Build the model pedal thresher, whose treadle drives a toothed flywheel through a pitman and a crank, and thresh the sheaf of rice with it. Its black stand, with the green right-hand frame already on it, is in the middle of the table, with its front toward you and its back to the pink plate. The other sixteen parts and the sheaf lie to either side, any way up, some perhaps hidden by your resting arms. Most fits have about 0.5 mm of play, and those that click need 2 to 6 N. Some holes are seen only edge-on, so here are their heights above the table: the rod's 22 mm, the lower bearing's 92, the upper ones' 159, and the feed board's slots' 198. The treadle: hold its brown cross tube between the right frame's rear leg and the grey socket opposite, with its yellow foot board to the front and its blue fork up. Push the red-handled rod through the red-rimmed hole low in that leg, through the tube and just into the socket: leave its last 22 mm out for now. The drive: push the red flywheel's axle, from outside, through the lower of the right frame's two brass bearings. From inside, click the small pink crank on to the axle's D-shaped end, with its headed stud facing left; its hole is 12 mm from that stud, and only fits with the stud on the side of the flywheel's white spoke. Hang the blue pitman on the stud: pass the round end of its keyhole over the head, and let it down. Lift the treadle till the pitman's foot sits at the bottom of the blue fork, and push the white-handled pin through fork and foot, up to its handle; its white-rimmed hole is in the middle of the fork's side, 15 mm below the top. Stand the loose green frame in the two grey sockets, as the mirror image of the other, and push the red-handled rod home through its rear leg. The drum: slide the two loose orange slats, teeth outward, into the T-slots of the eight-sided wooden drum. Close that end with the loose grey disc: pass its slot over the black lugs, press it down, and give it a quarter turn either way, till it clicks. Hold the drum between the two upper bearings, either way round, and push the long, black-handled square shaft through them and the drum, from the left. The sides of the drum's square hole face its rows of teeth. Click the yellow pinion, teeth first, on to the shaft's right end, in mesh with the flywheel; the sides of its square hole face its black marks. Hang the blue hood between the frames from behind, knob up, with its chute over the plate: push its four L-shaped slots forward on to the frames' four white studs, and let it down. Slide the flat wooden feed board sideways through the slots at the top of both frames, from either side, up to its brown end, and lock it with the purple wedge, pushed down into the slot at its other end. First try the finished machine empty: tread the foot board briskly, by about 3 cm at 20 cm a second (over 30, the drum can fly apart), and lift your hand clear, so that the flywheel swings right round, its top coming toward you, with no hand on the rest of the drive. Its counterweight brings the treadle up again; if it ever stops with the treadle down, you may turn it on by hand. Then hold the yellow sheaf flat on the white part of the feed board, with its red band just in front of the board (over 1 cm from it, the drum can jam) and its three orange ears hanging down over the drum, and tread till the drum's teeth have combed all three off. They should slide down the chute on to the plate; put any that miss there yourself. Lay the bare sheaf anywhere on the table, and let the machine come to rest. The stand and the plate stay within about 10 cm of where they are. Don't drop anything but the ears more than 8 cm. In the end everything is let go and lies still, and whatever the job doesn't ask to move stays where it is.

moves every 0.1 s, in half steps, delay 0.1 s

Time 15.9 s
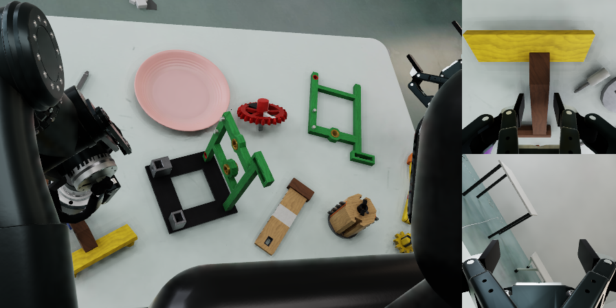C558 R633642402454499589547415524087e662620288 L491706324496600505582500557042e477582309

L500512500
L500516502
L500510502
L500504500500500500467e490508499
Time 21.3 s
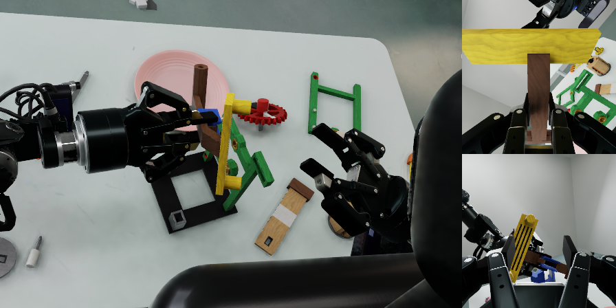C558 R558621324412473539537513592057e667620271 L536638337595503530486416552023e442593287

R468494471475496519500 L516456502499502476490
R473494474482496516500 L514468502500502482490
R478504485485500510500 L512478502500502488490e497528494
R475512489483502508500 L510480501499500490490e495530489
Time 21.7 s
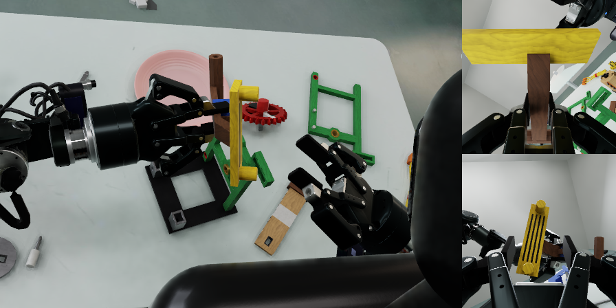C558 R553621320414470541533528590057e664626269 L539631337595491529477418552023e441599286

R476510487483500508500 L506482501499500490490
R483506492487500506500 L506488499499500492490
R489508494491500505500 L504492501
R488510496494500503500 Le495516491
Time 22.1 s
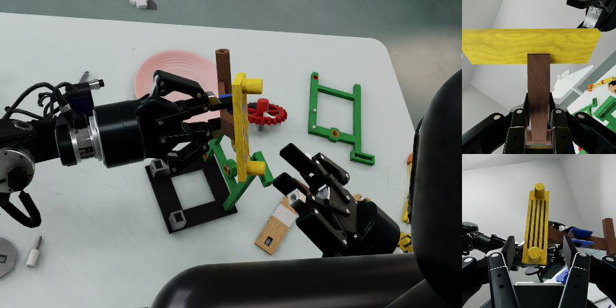C558 R549622318416470544532538587057e661632268 L540628338595486529472419552023e441602285

R488512496494502501500 Le495518489
R488512496494502499500
R490512497492500501500
R492508499494500501500
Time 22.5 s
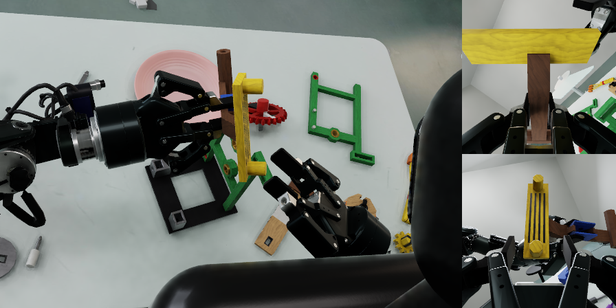C558 R547624317416471546532542585057e659634267 L540628337595486529472420552023e440604284

R496506499
R498504500
hold
hold
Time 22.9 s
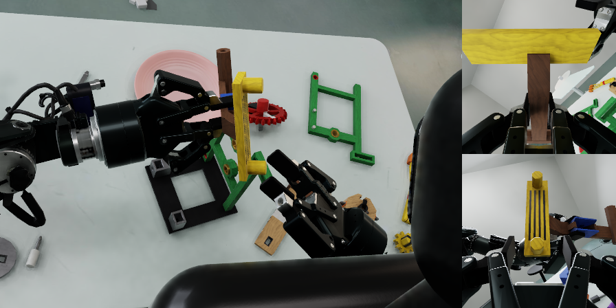C558 R546625317416471547532543584057e658635267 L540628338595486529472419552023e440604284

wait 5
R487496506
R476492513
R481488509
R483490508
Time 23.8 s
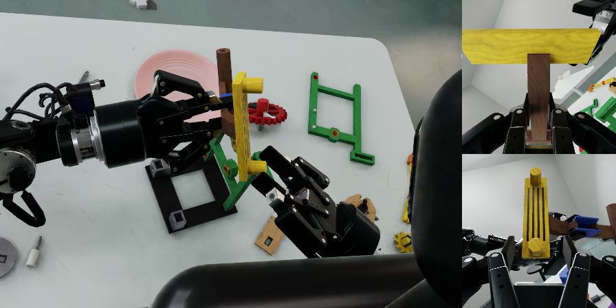C558 R543624319416472547533543584057e656638268 L540628338595486529472419552023e440604284

R483492508
R485492508
R487492506
R491494505
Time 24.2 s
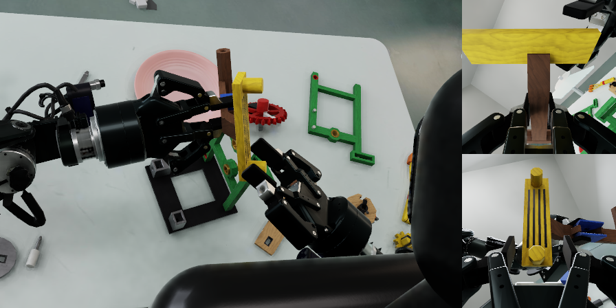C558 R540623320416472547533543584057e653641269 L540628338595486529472419552023e440604284

R489494505
R487494506
R487492506
R494494503502498500460
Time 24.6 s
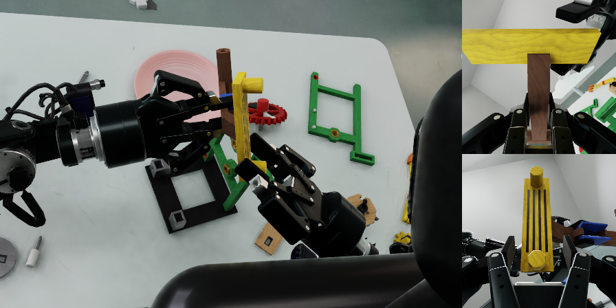C558 R538623321416472547533543584057e651642271 L540628338595486529472419552023e440604284

R498498502502498500460
R500500502502500500473
R502500502500500500484
R502498502500500500484
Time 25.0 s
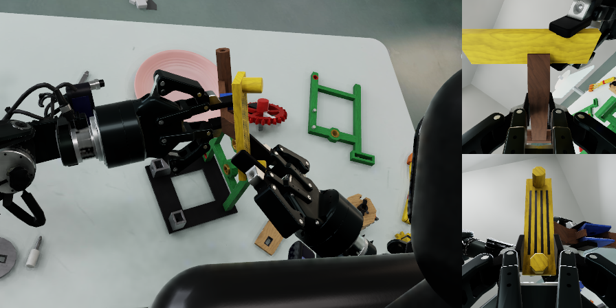C558 R538622321416472546532543585035e651643271 L540628338595486529472419552023e440604284

R502498502500500500484
hold
hold
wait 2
L502500498500502500514
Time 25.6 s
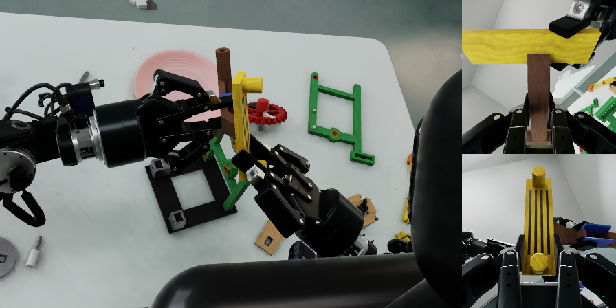C558 R538622321416472546532543585035e651642272 L540628338594486529472419552023e440604284

L502500498500502500512
L500502500500500502509
R499500496 L497502504
R499500496
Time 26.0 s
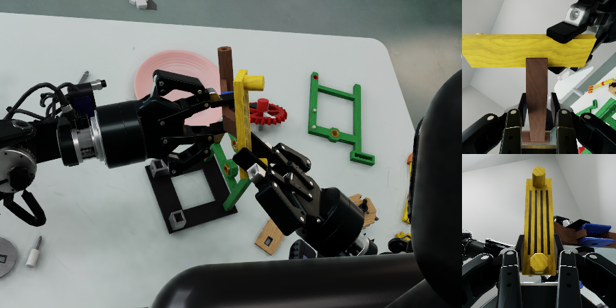C558 R538622322416472546532543585035e651642272 L540628337595486529472420552034e440604284

hold
L484504496
L471506492
L467506493
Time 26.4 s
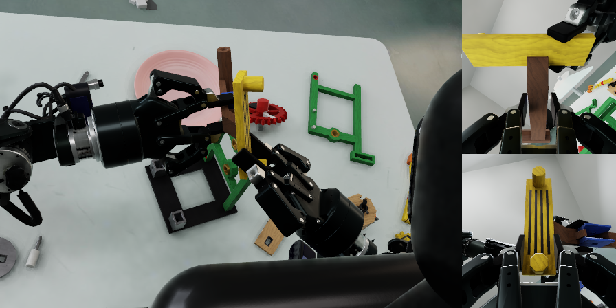C558 R538622321416472546532543585035e651642272 L538628336595486528473419552034e439604282

L478504497
L484504498e492512483
L484504496e493514481
L480504497
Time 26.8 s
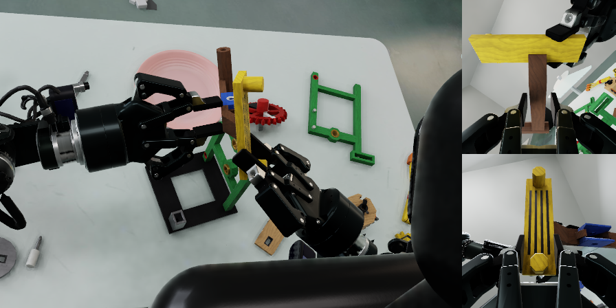C558 R538622321416472546532543585035e651642272 L534629335595486528472419552034e438604279

L482504498
L484504498
L484502498
L486502500
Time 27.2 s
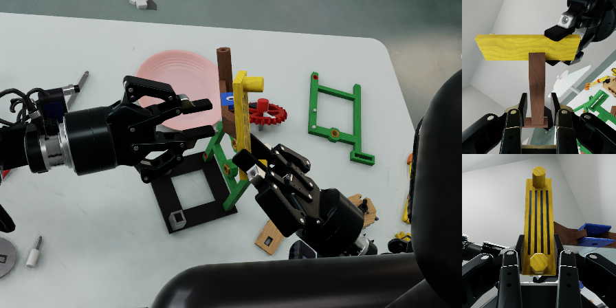C558 R538622321416472546532543585035e651642271 L531630334595486528473420553034e437604277

L492500503
L496500501
Le499508494
hold
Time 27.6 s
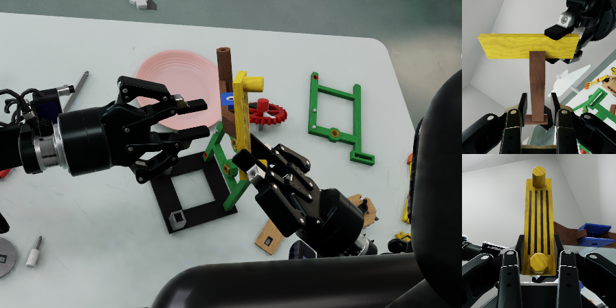C558 R538622321416472546532543585035e651642271 L530630334595486528473419552034e436604277

hold
hold
hold
hold
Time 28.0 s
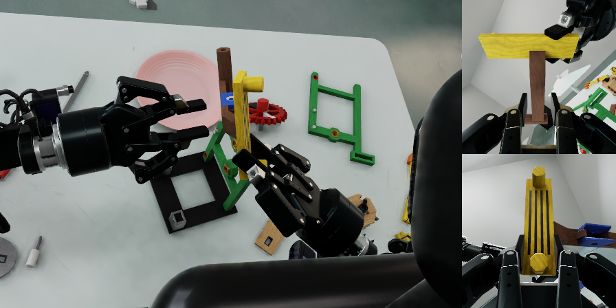C558 R538622321416472546532543585035e651642271 L530630334595486529472419552034e436605276

hold
hold
hold
L499510496503504506500
L495518489506506513500
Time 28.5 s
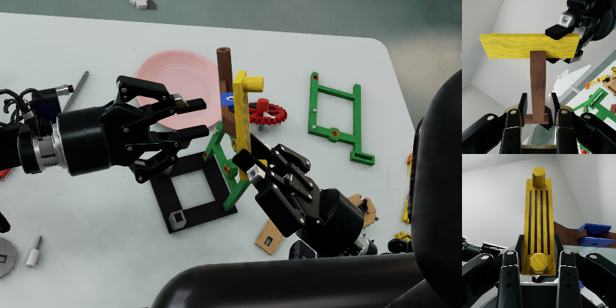C558 R538622321416472546532543585035e651642271 L530630334595487527474419552034e436604276

L488530486511508524500
L484538484514510530500
R493512493503496494490 L476544487516510532500
R485522488506492489490 L470546486516512534500
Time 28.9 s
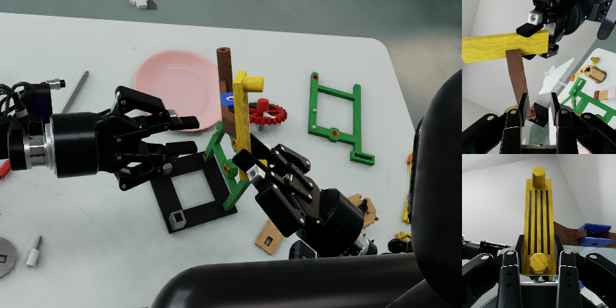C558 R537623321415472545531542585035e651642272 L527638330598504520494411546034e435602275

R478540481511488479490 L463548489515512536500
R473550478514486474490 L461548491516510534500
R473562478512484469490 L455550492514510534500
R477564479514482470490 L452550494514510534500
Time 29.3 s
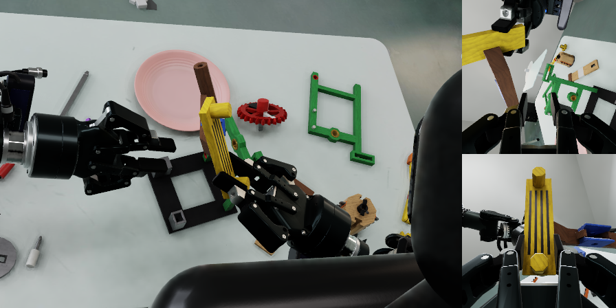C558 R532633316407484534529530591035e651641275 L519649327595527513521409536034e434598273

R487540488509490481490 L470528500509504521500
R491542493509492481490 L468526500507504519500
R486558486512488473490 L456540496510510528500
R491546493507492479490 L466530499509506521500
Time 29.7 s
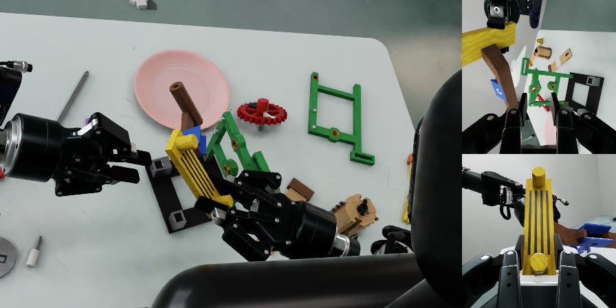C558 R529644313403498525525518595035e651640279 L511657326589544510540413528034e433596271

R491544495507492481490 L466528501507506521500
R489562492509488475490 L454542496508510527500e501480504
R490548497509492481490 L462530501507506521500e503480506
R490546499509492481490 L461528503507506521500
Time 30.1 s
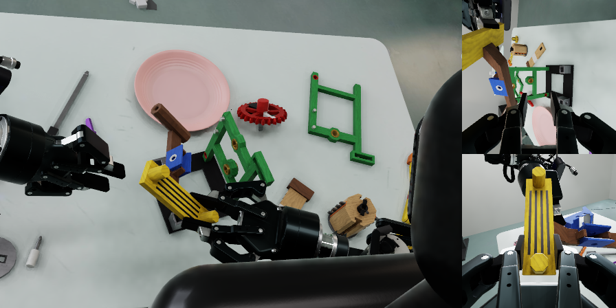C558 R527654312403511520521510597035e650640283 L503664325582557508554419521034e433594271

R486562496509490475490 L451538501510510528500
R490550501509492479490 L460532501507508523500
R488548500509492479490 L460530501505508521500
R484562500509490475490 L450540499506510527500
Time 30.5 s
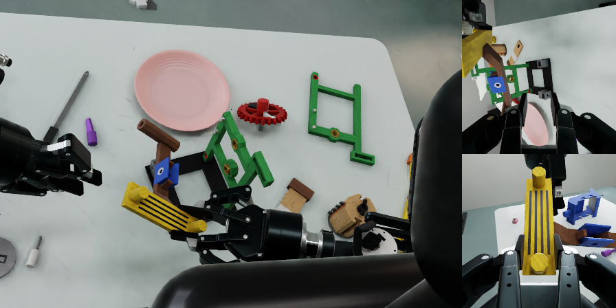C558 R525665311405526515515501599035e647640288 L495671325571570506569429513034e433592272

R486550500509492481490 L460532501505508521500e505486511
R484548502509492481490 L460532501505510521500e506484513
R480562501511490475490 L449538503506514527500
R482548502509492479490 L461528505505510521500
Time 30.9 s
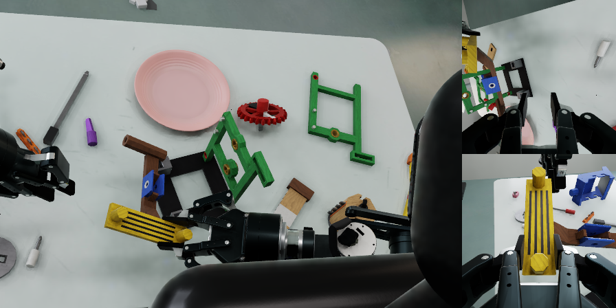C558 R522678311409541511508492599035e642642292 L484679324558581504581442504034e434591273

R480548499509492479490 L459530503505510521500
R478560501513490476490 L449538503506516527500
R482542502511492481490 L463528503505512521500e510488517
R483540504511490481490 L463526505505512521500e511484522
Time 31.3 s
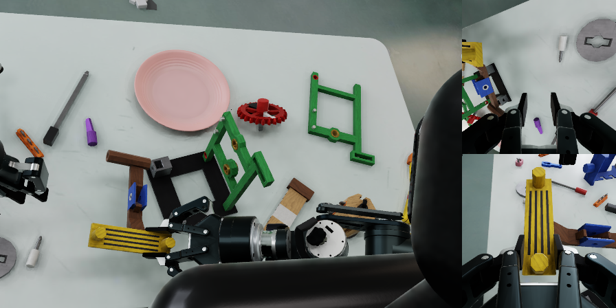C558 R518688311416553509500485599035e634643298 L476686324545589503589455496034e435590275

R483556504514488474490 L449534505506518529500
R485558506514488474490 L446538511508522531500
R487546506513490480490 L450536511506524529500
R493526507508496487490 L471520508504514519500
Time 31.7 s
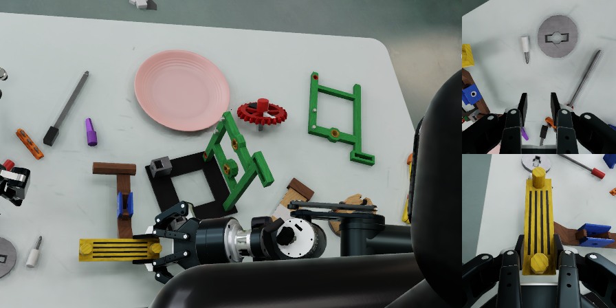C558 R516699311426567508489477597035e627644302 L464693325525597502595476480034e437589279

R496524503503498494490 L476518511504514517500
R497528504e489496509 L472520512506518519500e515492524
R501530504e491496509 L474520511504516517500e517492524
R499514506 L476514511504514515500
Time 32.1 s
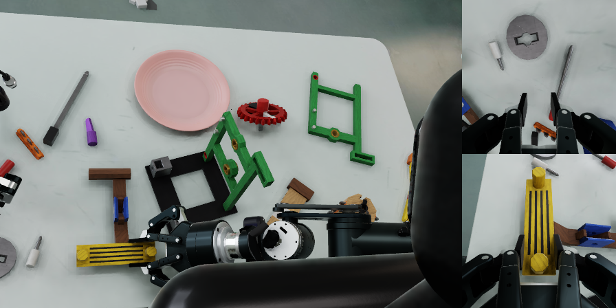C558 R515705311427568508488476596035e623644304 L459697327513599502595488470034e439589283

R499504504 L482512514504512513500
L487510510503510510500
L489508509503510508500
L489506507503508506500
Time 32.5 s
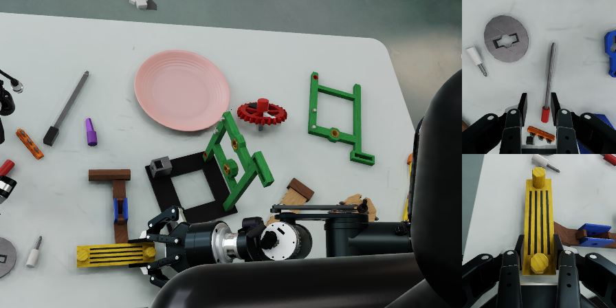C558 R515705312427568508488476596035e623643304 L456699329506600504593496463034e441589285

L491506507503508508500e512492516
L491508509503510508500e514494518
L493506509501510508500
Re497492510 L497504506501504504500
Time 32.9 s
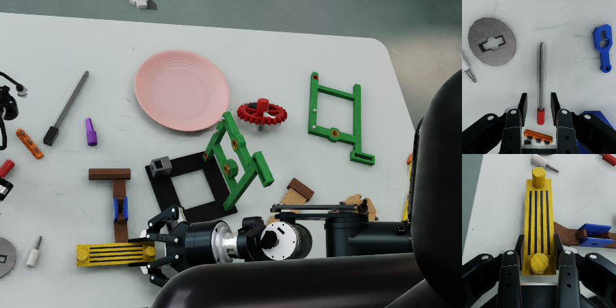C558 R515705312427568508488476596035e623643305 L454700330501600505591501458034e442589287

Re497492510
hold
hold
hold
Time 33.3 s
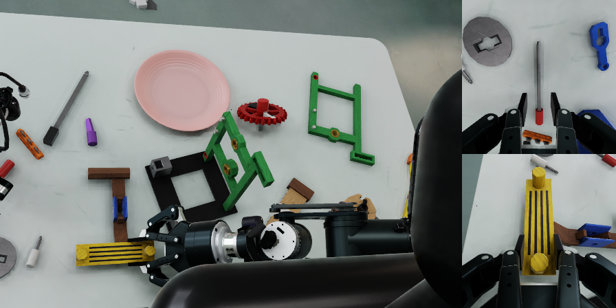C558 R515705312427568508488476596035e623643305 L453701330500600506590502457034e442589287

hold
hold
hold
hold
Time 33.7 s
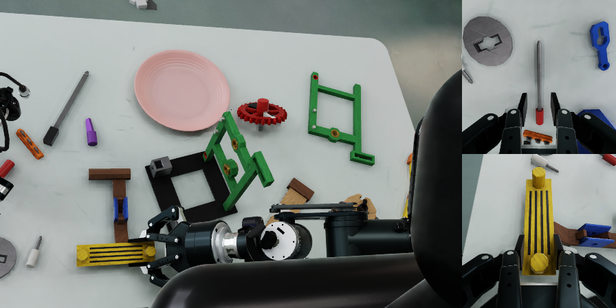C558 R515705312427568508488476596035e623643305 L453701331500600506590502457034e442589287

R500506500
R500512500
R500514500
R498510498
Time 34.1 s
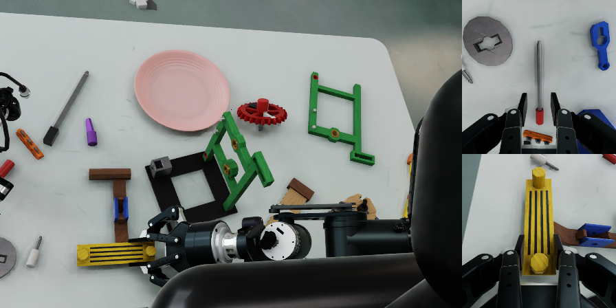C558 R516707312427568508488476596035e622643305 L453701331500600506590502457034e442589287

R498506498
R500504498
R503504496
R503504496
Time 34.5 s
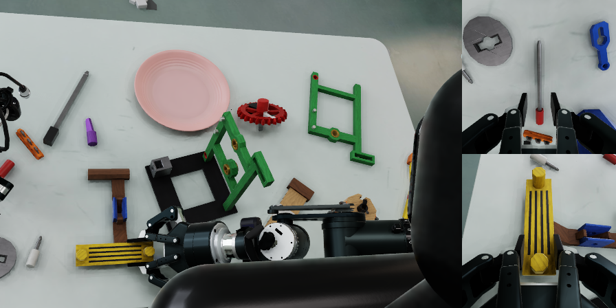C558 R515707312427568508488475596035e622643305 L453701331500600506590502457034e442589287

R502504498
R502504498
R502504498
R502504498
R500504498
R500504498
R502504498
R502504498
R502504498
R502504498500500498518
R502504498500500498518
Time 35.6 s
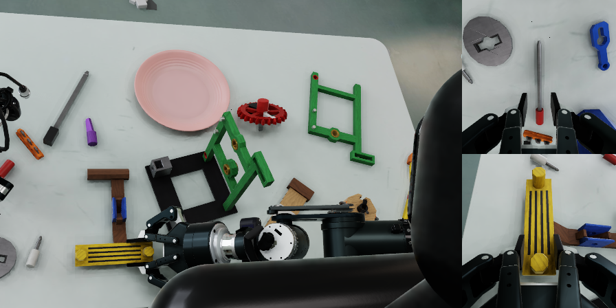C558 R515708312428569508488476596037e622643305 L453701331500600506590502457034e442589287

R500498500502500500514
R497494504
R498496502
hold
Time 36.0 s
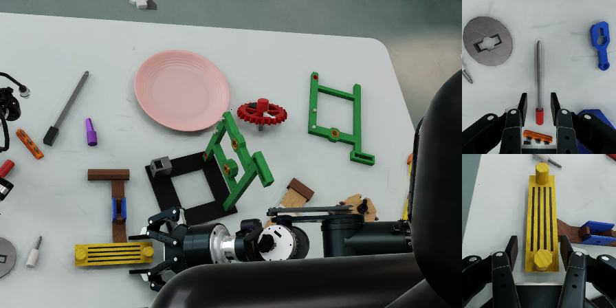C558 R515708312428569509488475596051e623643305 L453701331500600506590502457034e442589287

hold
R510486499
R523476497
R534470499
R540464499
R538468501
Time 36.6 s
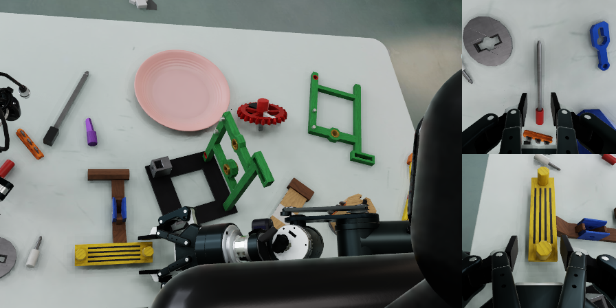C558 R521702310427568508487475596051e628641305 L453701331500600506590502457034e442589287

R532474502
R518486502
R508494503
hold
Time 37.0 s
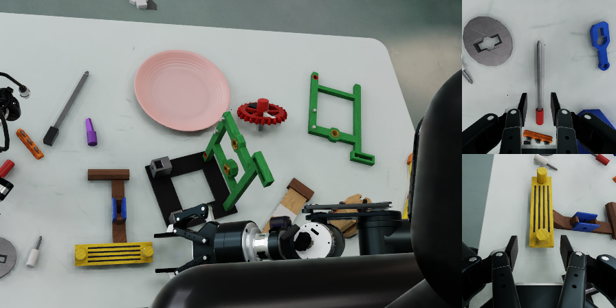C558 R525698310427568508487475596051e633638305 L453701331500600506590502457034e442589288

hold
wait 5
L498514502
L498528502
L498524500
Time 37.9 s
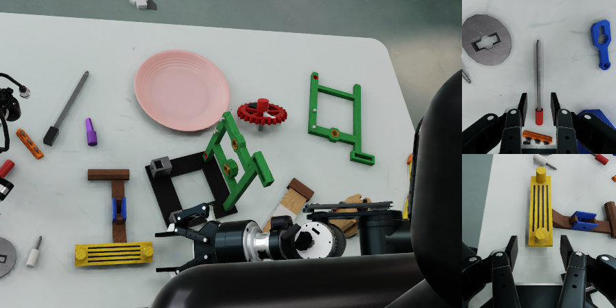C558 R525698311428568509488475596051e633638305 L453703331500600506590502457034e443590288

L500520500
L498520502
L498520500
L498518500
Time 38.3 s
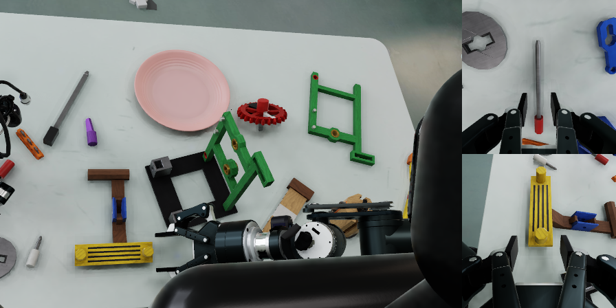C558 R525698311428568509488475596051e633638305 L453707331500600506590502457034e444593290

L500512500
L500512500
L500514502
L500516500
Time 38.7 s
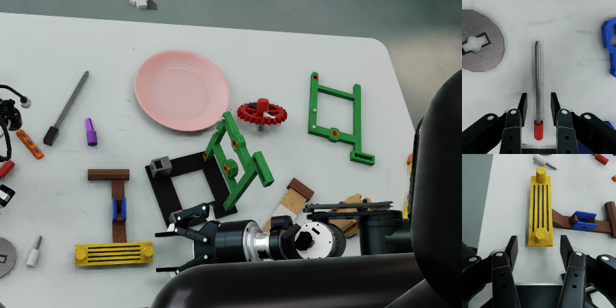C558 R525698311428568509488475596051e633638305 L453709331500600506590502457034e444595290

L500510500500502502466
L500504500500502502466
L498500500500500500479
L498500500500500500494
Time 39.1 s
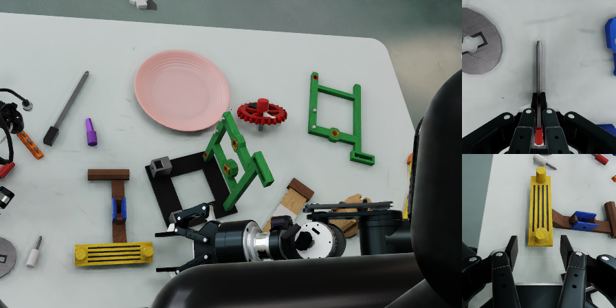C558 R525698311428568509488475596051e633638305 L453711331500600506590503457006e445596291

L498500500500500500494
L498500500500500500494
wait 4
R506478503503496504487 L502476500
R511454506507494507487 L504452501
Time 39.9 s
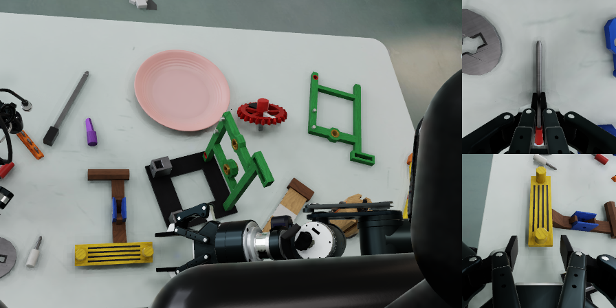C558 R526697311427568508487474596047e635637306 L453709331500600505590502457006e445595290

R516438512513492510492 L523448509502500498494
R520432513517490510500 L542456516503500494494
R522436513517492508500 L550462515503500494494
R530422516523492507500 L566452519505502495494
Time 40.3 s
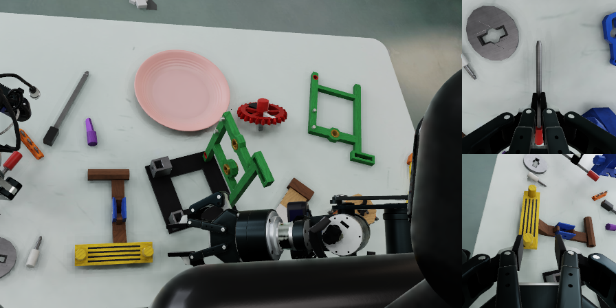C558 R529684313422562511484463592039e642629307 L459700332502600506591501458006e444589289

R537404523531490510500 L588438520505504491494
R540404532537492509500 L598428523505506491494
R544416536538494505500 L594426525507508493494
R539424542538496503500 L595424527509512493494
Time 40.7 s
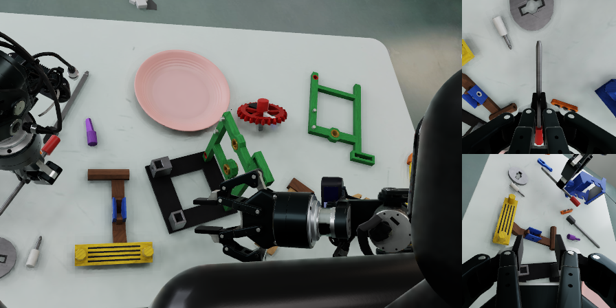C558 R537665319418553520481441579039e651618306 L477688336508599509590497456006e446583290

R538430548540500501500 L594422525509512493494e532448516
R531446542534502501500 L578432523509512493494e532450514
R525460538526502500500 L560442520510510497494
R521464535524502499500 L556448516508508497494
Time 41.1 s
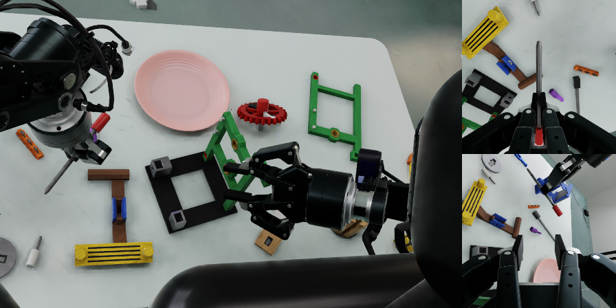C558 R543653327418546533482424562039e658610303 L492674340513598514587496450006e451576293

R513474524516500500500 L541466512504508497494
R513476524516500500500 L541466512504506497494
R518472533520502499500 L549458513507506495494e527466506
R521468539524504499500 L560448518511508495494e532460504
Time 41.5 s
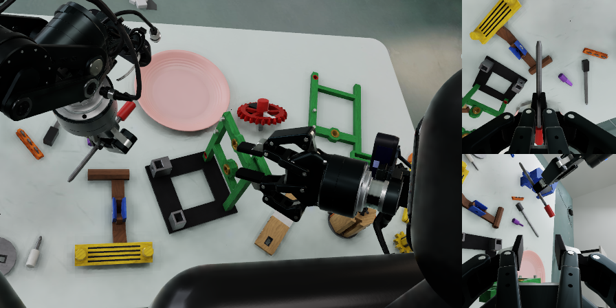C558 R546647334418541540482416551039e660606301 L501667343517597518584495447006e454572294

R513476526516502500500 L537464511506506499494
R513478524516502500500 L541466510506506497494
R516474532520502499500 L551460511507506495494
R521470541525502497500 L561450514509508493494
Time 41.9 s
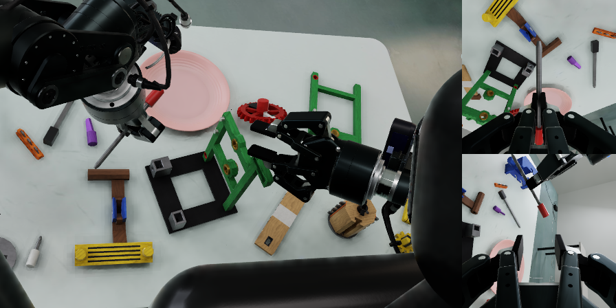C558 R549642339419535546483410539039e662603299 L510659345520596521582495443006e458566294

R514478528516502498500 L539466509506504497494
R514480528516502498500 L539466509507504495494e524472499
R516474532520502499500 L551460509509506493494e529470498
R519472539524502499500 L559452510509506493494
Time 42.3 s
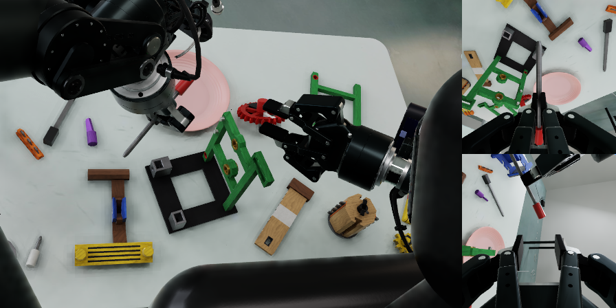C558 R552636346420529552483405526039e663600297 L520651348525593525580494441006e462563294

R513482526516500498500 L542468506506504497494
R513482526517500496500 L542466506507504495494
R514474532525498495500 L550460503505504493494
R516472534525500495500 L556458504507504491494
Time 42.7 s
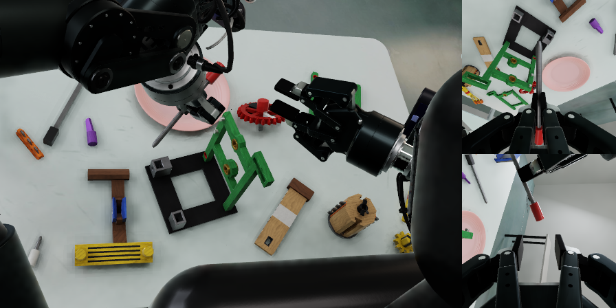C558 R555631352420522556481402511039e664598296 L529644348530591528579493439006e466559294

R516472534527496494500 L548464500507504493494
R514470534534490490500 L545466498505504495494
R508480527534488486500 L529480498
R500490514530484486500 L510492499
